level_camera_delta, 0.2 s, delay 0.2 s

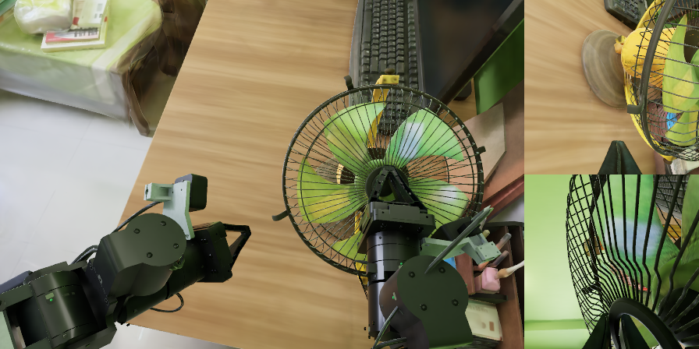R 163 419 217, 14 7 99, 4 100 -8, 9. L -29 495 168, 65 52 55, 69 -71 -15, 0. Camera 674, 0 88 47, 100 0 0

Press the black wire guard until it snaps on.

R500500500500500500491 L544495514503500497500
